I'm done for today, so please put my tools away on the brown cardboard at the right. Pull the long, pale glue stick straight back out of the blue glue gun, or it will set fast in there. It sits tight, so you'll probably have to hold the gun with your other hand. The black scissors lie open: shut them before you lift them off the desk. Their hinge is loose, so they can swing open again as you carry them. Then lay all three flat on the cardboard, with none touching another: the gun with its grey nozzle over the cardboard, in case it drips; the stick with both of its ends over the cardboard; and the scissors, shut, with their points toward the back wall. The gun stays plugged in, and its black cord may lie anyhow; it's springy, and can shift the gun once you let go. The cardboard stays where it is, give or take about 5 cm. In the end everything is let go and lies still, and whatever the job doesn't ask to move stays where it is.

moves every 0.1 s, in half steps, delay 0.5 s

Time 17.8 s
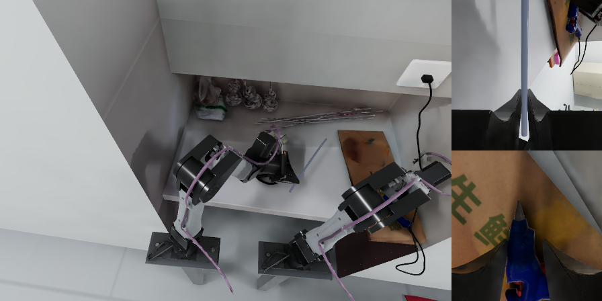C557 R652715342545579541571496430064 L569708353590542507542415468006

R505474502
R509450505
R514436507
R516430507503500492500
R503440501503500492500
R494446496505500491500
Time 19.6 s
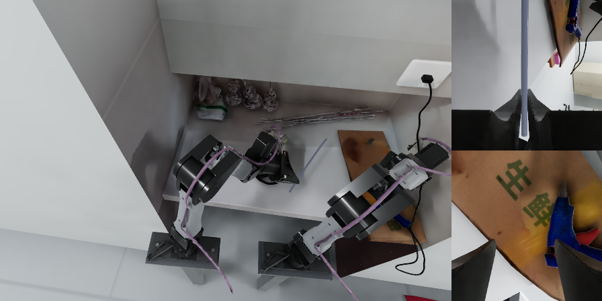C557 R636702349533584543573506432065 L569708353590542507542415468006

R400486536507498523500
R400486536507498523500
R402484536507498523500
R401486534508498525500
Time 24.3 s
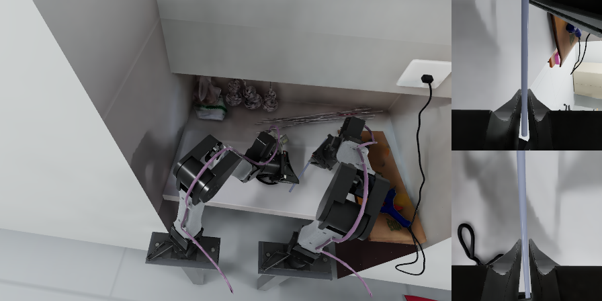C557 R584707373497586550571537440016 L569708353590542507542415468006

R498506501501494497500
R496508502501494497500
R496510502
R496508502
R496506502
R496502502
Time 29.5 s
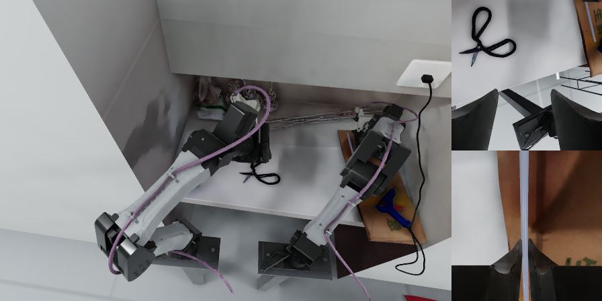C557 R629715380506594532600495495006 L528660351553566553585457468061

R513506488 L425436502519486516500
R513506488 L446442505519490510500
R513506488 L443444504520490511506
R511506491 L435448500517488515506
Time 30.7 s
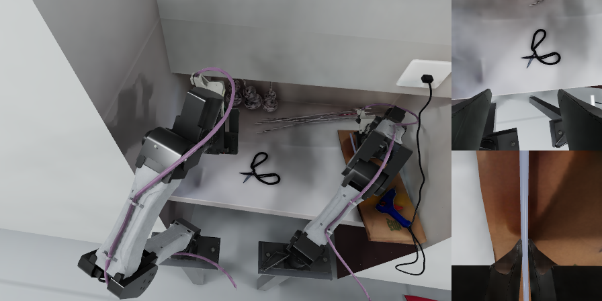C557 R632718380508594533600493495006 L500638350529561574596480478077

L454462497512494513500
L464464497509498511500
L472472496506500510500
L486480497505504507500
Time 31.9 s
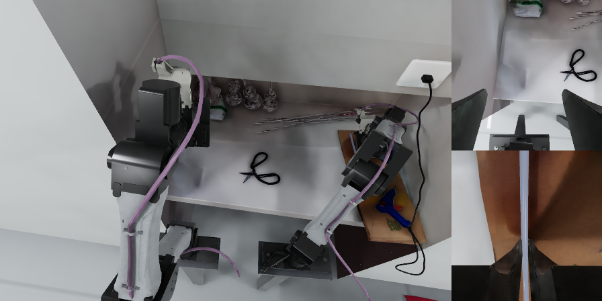C557 R632718380508594533600493495006 L479624348508553585600498492085

L504494500
L504494500
L504494500
L504494500
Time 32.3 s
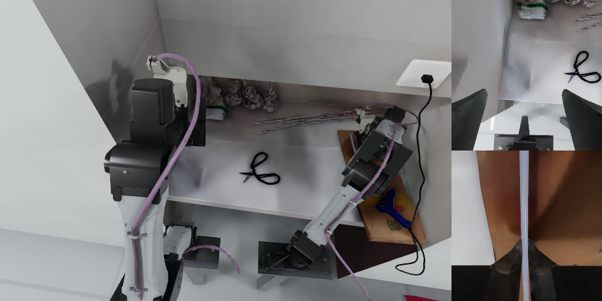C557 R632718380508594533600493495006 L477622348506551586600500493085

L503496501
hold
hold
hold
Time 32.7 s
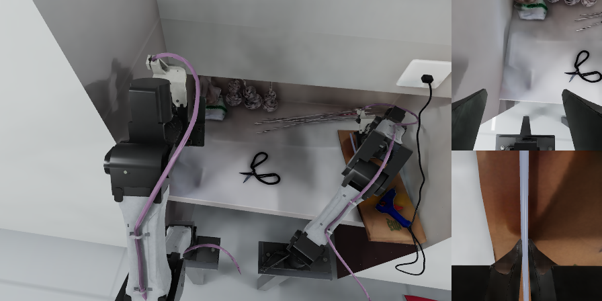C557 R632718380508594533600493495006 L477622348508552585600500491085

R500498500502500499532
R500500500500500500532
R500500500500500500523
hold
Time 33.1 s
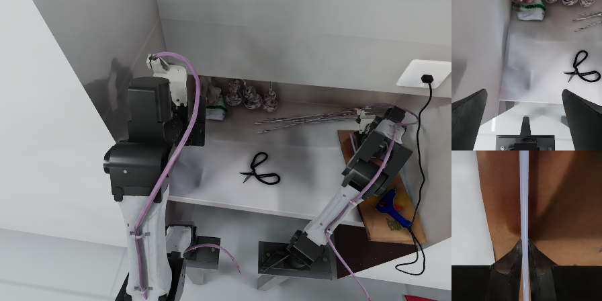C557 R632718380508594533600493495006 L477621348509551585600500490085

hold
hold
hold
R503480503
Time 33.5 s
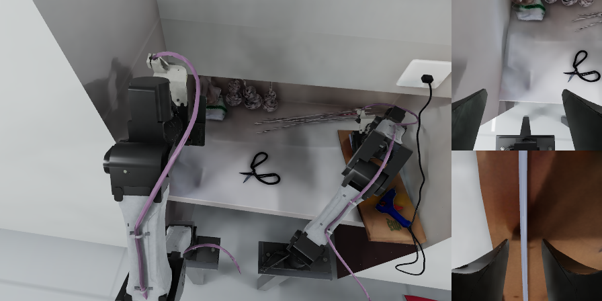C557 R632718380508594533600493495037 L477621348509551585600500490085

R506462509
R506456509
R504460505
R493476492
R488480486
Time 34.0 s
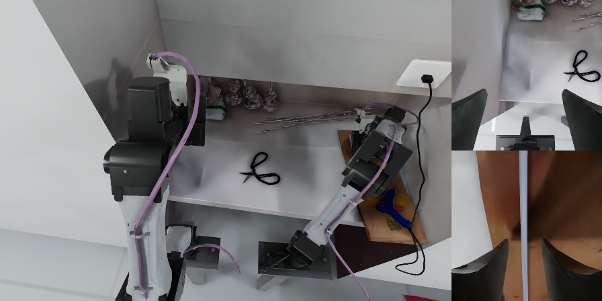C557 R632717380508594533600493495037 L477621348509551585600500490085

R478480488500492500500
R464482487500486500500
R443482487499472498505
R426482487499462498505
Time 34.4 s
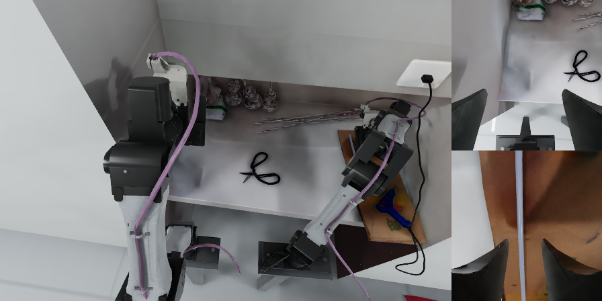C557 R633712381508594533600493495037 L477621348509551585600500490085

R410480496499450498507
R403480501500446500505
R402484497500444500506
R403488494500444500500
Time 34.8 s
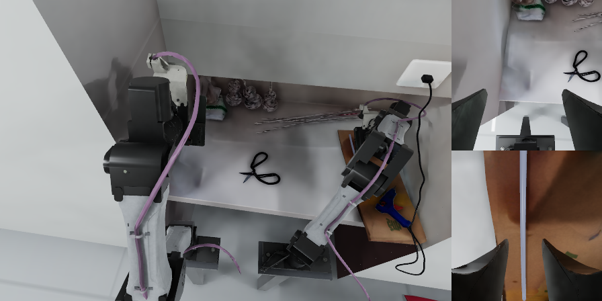C557 R631712379507595532600493499039 L477621348509551585600500490085

R404488492498444501506
R404488492498444501505
R404488492498444501507
R403488490499444503500
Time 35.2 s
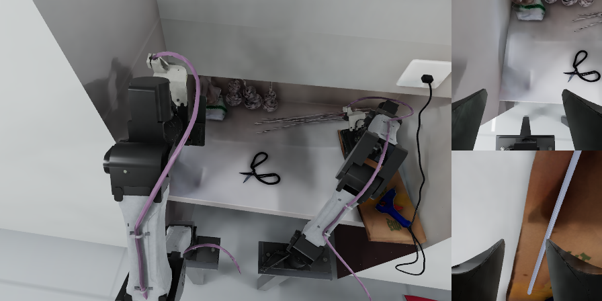C557 R619710378500595531597492523047 L477621348509551585600500490085

R402490488499444503506
R404490487499444503500
R404490487499444503506
R404492487499444503500
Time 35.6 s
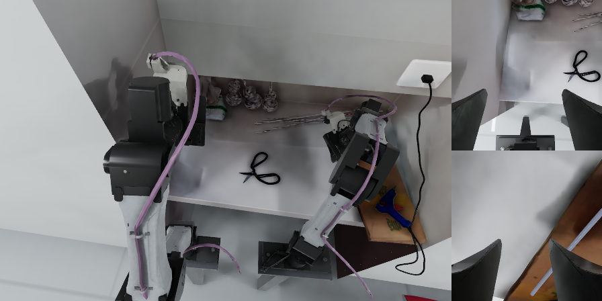C557 R607710377493596527587493548055 L477621348509551585600500490085

R405492485499446503506
R406494482499446503500
R406494482499446503506
R406494482496446502500
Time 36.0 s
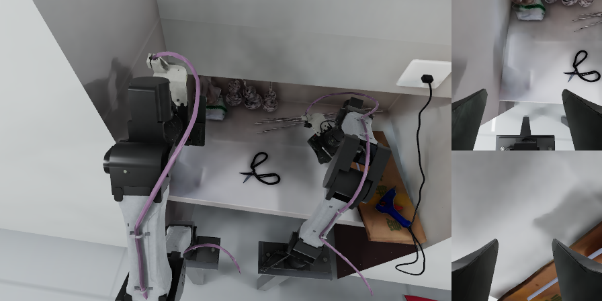C557 R594709377486596522571494571062 L477621348509551585600500490085

R406494480496446502506
R407494480497446503500
R412492480497446503506
R413492477497446503500
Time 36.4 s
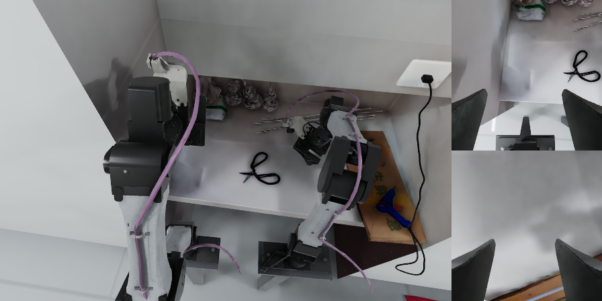C557 R581709377481597516549495587069 L477621348509551585600500490085

R412492480497446503507
R411492484499448503505
R412494486499448503506
R418498490499450503500
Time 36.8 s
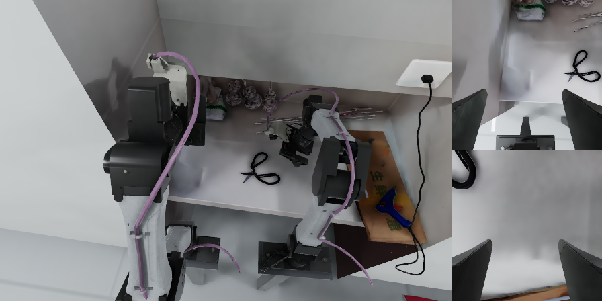C557 R567708376478597507523498597076 L477621348509551585600500490085

R441498492499464503500
R454512493497470503500
R461522490496474502500
R461526490496474502500
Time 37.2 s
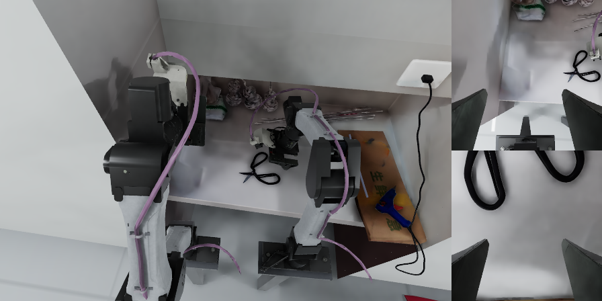C557 R554708373477597498496501600083 L477621348509551585600500490085

R464526487496476502500
R471524488496482502500
R476526484494484502500
R479528480494486502500
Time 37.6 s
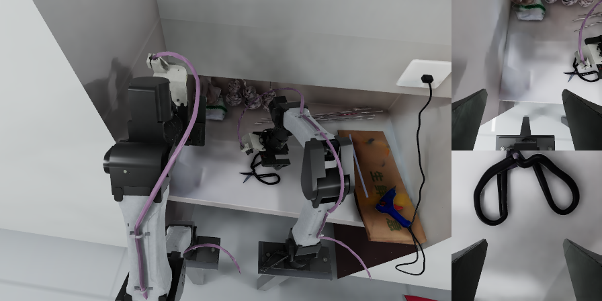C557 R547709373478597495479501598085 L477621348509551585600500490085

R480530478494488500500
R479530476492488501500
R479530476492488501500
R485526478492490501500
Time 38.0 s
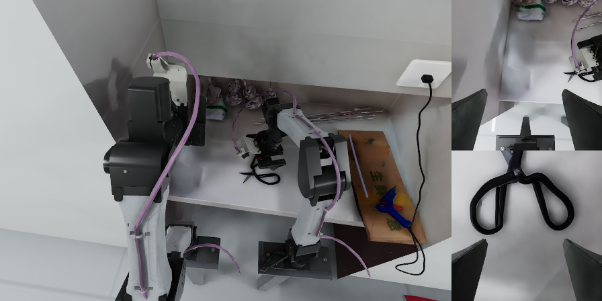C557 R544711374478597494471500596085 L477621348509551585600500490085

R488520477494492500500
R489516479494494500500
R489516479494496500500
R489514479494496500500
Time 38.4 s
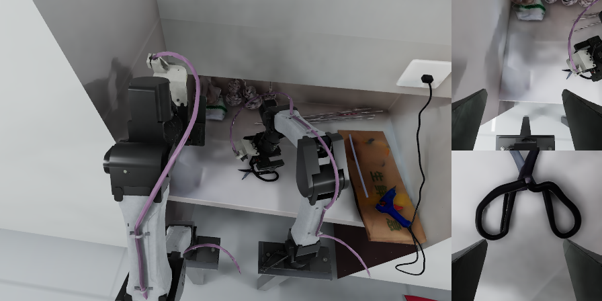C557 R542713374478597493467499594085 L477621348509551585600500490085

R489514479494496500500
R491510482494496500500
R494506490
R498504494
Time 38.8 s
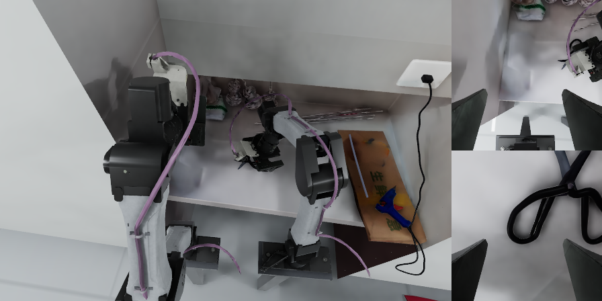C557 R542714374478597492465500594085 L477621348509551585600500490085

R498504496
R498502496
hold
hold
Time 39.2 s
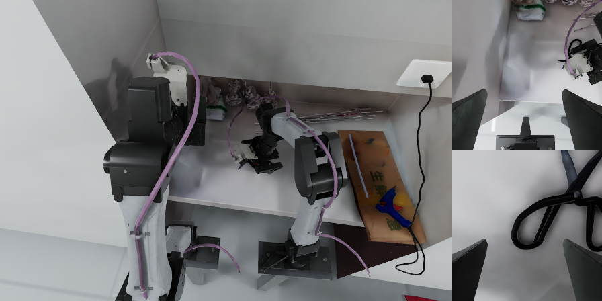C557 R541715372479597490464501593085 L477621348509551585600500490085

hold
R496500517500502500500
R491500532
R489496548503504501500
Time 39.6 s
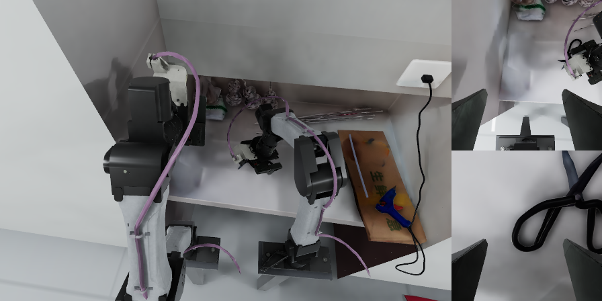C557 R541716372478597489463502593085 L477621348509551585600500490085

R487486553505506502500
R489482548505506502500
R491484541504506500500
R493486531503506501500
R496488528502506499500
R496486528502506499500
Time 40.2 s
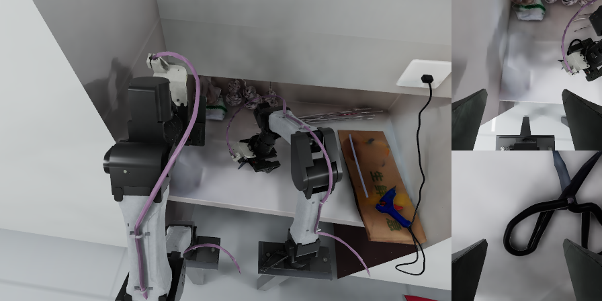C557 R539718376478597488463503593085 L477621348509551585600500490085

R495486530504506500500
R495486530504506500500
R496486528504506500500
R496488521502506499500
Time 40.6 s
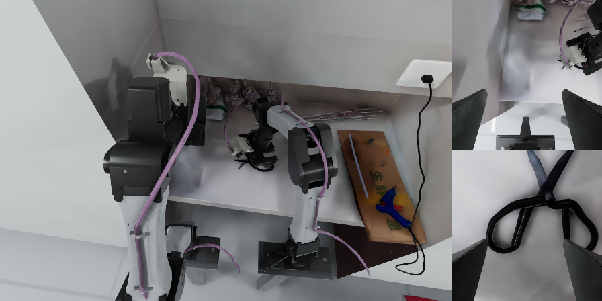C557 R538717380478597488464503593085 L477621348509551585600500490085

R498488516
R499488513
R499486513504504500500
R498486512504504500500
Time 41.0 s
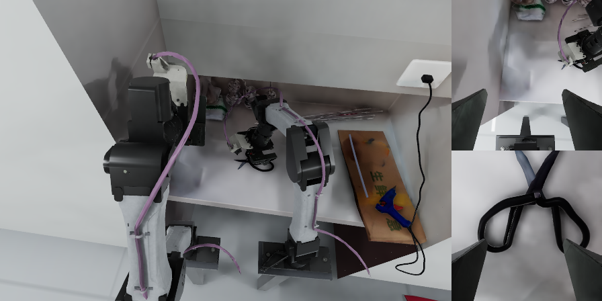C557 R538717383478597489464502593085 L477621348509551585600500490085

R498486512
R498488512
R499490507
R501494502
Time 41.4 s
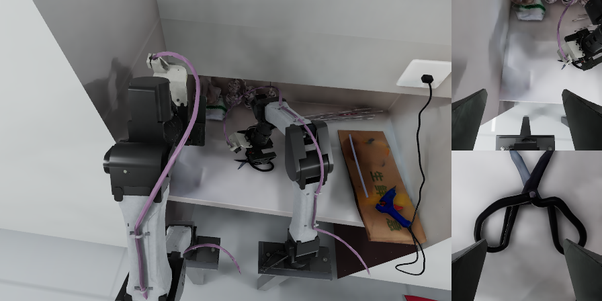C557 R538717384478597489465503594085 L477621348509551585600500490085

hold
hold
hold
hold
hold
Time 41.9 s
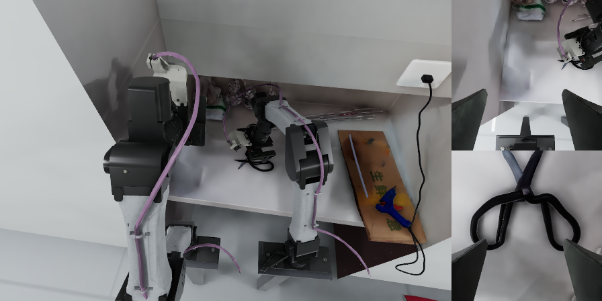C557 R537716385477597490467502594085 L477621348509551585600500490085

R499502498
R498508496
R500512494
R500518489
R500522489
R502520488
R502520488
R502524488
R502526488
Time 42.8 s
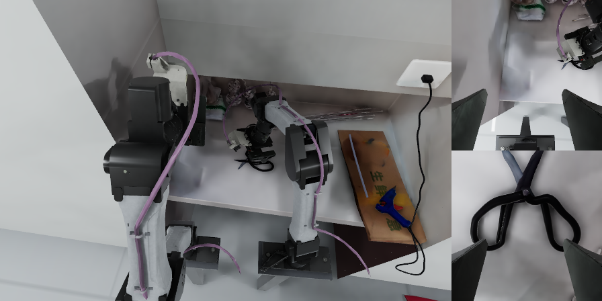C557 R537717385477597490467501594085 L477621348509551585600500490085

R502528488
R502530488
R502532488
R503534486
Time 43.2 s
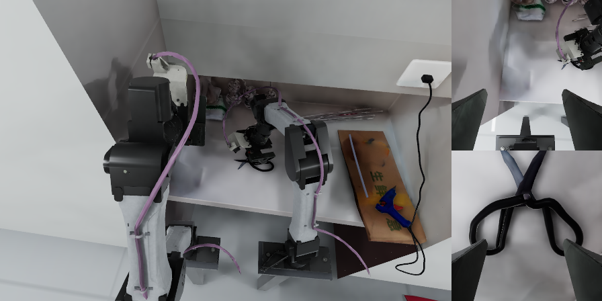C557 R537719384477597491467501594085 L477621348509551585600500490085

R502538484495502498500
R504538483493502499500
R504540483493500499500
R504536483493500499500
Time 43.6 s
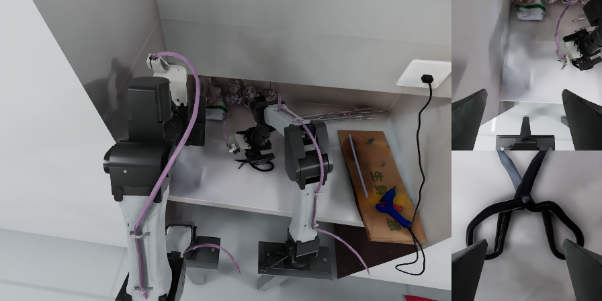C557 R537720385477597492467499594085 L477621348509551585600500490085

R504532483492500497500
R505528485493500499500
R503526486493500499500
R503526486495500498500
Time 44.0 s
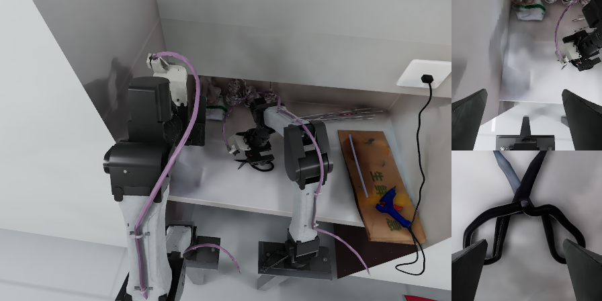C557 R537722385477597493467499594085 L477621348509551585600500490085

R504524488495500498500
R504522488495500498500
R500500500500500500500
hold
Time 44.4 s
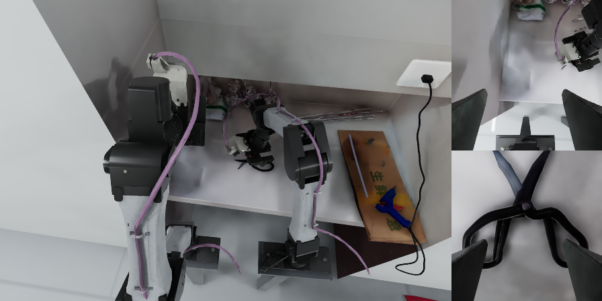C557 R537723384477597493467499594085 L477621348509551585600500490085

R500498500
R500496500
R501494502
R500492504
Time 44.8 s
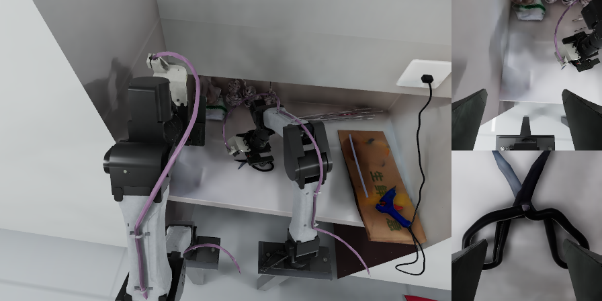C557 R537724384477597493467499595085 L477621348509551585600500490085

R500492504
R500492504502500499460
R500492504503500501460
R500492504503500501460
R500494504502500499460
R500494504502500499462
R500494504503500501481
R500494504503500501481
R500494504503500501481
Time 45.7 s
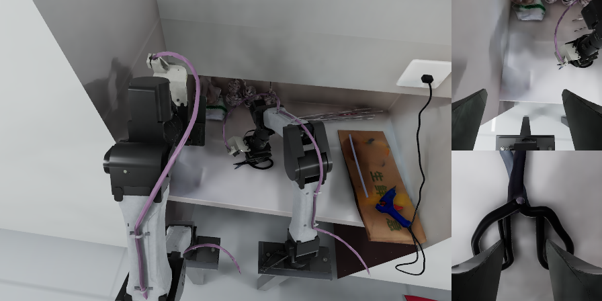C557 R537724384477597493467500595038 L477621348509551585600500490085

R500494504
R500494504
R500494504
R500494504
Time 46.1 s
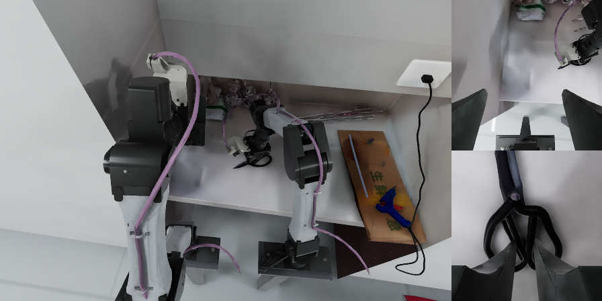C557 R537723385477597493468499595020 L477621348509551585600500490085

R500494504
R500494504
R500494504
R500494504
R499494503
R499496503
R499496503
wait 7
R501480497500502500490
R503458497500506500490
R524440495500520500490
R543436495502532499490
R568458492500544500490
R587480490497550499490
R592498482495554498490
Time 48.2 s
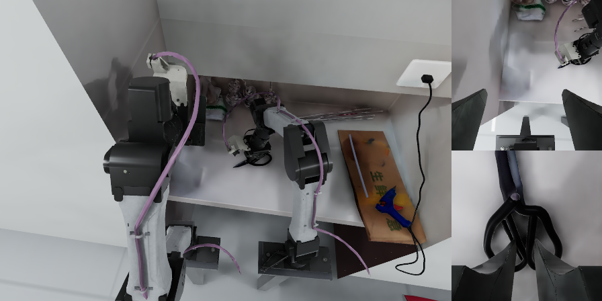C557 R537721384477597493468499595020 L477621348509551585600500490085

R592510471490554497490
R591514469490554497490
R593512473493554499490
R595510472493554499490
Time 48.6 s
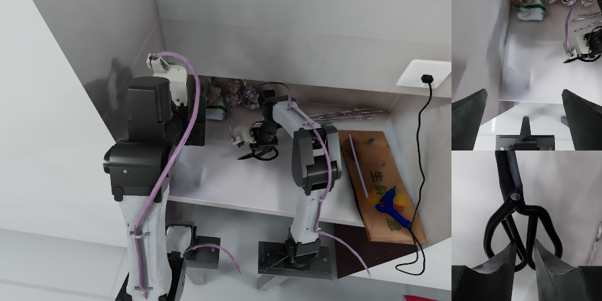C557 R545710386475597502485494599020 L477621348509551585600500490085

R593510473492552497490
R591512474492552497490
R593514473492552497490
R563516474492538497490
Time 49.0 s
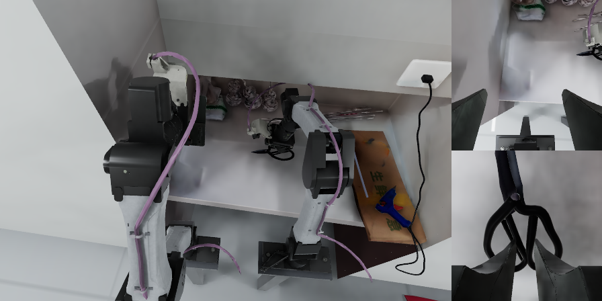C557 R560708384476597508512495599020 L477621348509551585600500490085

R563516474492538497490
R570514476493542499490
R556514477493534499490
R567514479493538499490
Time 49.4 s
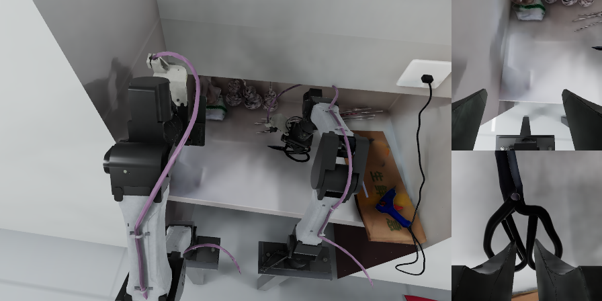C557 R574707383479597514538495592020 L477621348509551585600500490085

R574512485495540498490
R560512488495534498490
R571514493495538498490
R574518491495540498490
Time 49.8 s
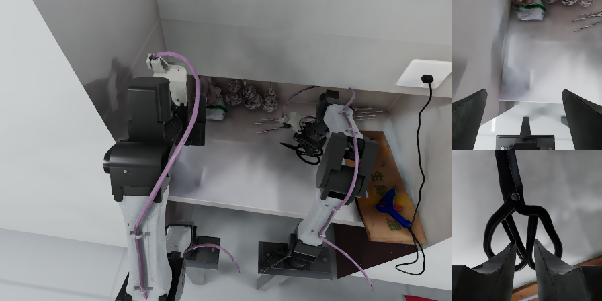C557 R585707380482597517555496583020 L477621348509551585600500490085

R562522492494534500490
R571530488492538501490
R576532491490540502490
R563532490490534502490
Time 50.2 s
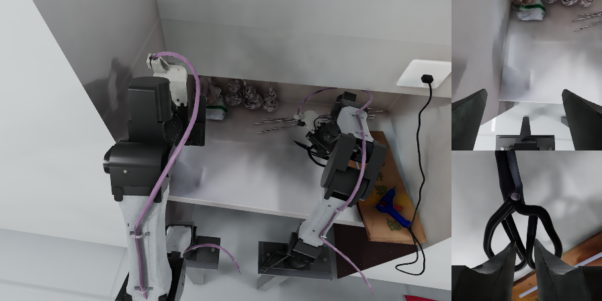C557 R593705379485597521568495573020 L477621348509551585600500490085

R568532487490538502490
R575530487492542501490
R565532489492534501490
R569534485490538502490
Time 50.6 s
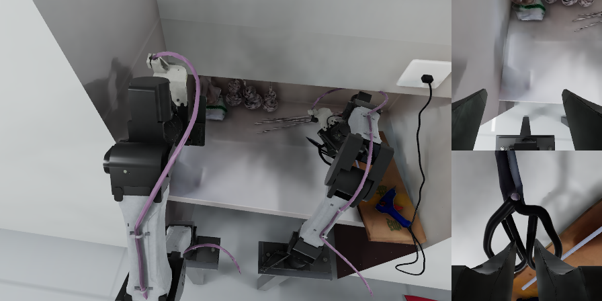C557 R604704379490596525581493559020 L477621348509551585600500490085

R575534489490542502490
R563534490490536502490
R568536481488540503490
R575538482489542505490
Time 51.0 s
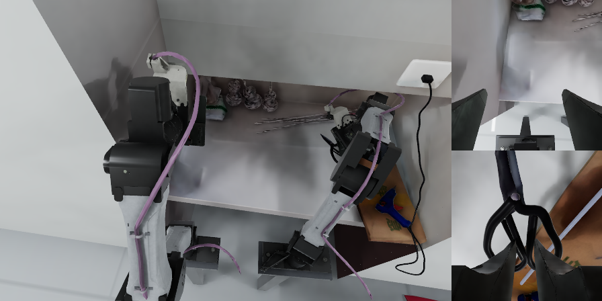C557 R615704378495596527590493543020 L477621348509551585600500490085

R562536483491536504490
R567540479489540505490
R572538481489542505490
R561538486491536504490
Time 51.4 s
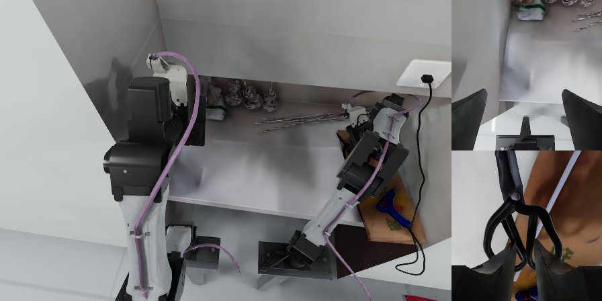C557 R625704378500596528596492527020 L477621348509551585600500490085

R564542478489538505490
R565540480490538506490
R562540483491536504490
R554552480491534504490
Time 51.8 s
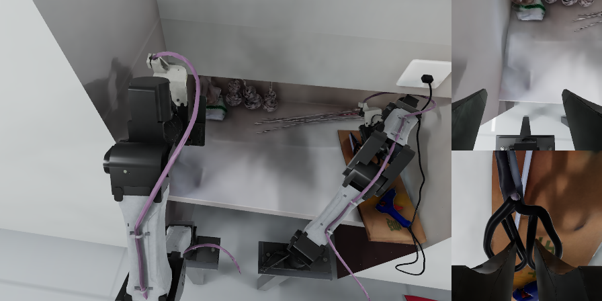C557 R636704378505596528599492509020 L477621348509551585600500490085

R542558481490528506490
R534560484490524506490
R527560482490522506490
R518552482490516506490
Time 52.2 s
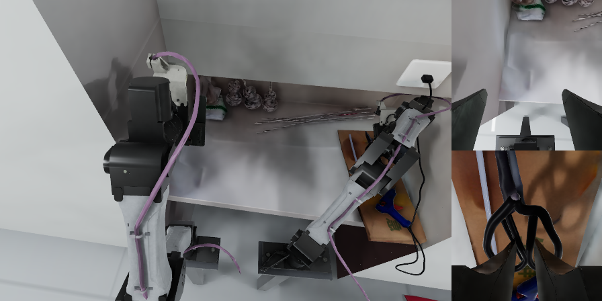C557 R647705378510596528599492492020 L477621348509551585600500490085

R513550484489512505490
R511552485491508504490
R509558485491508504490
R507564484489506505490
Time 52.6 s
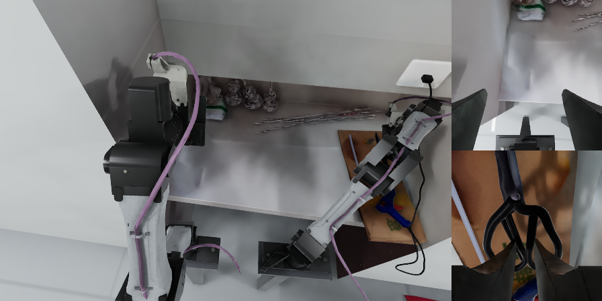C557 R652708377512596527598493482020 L477621348509551585600500490085

R500572478488506507490
R499572477486506508490
R496568476485506511490
R499560477486506508490
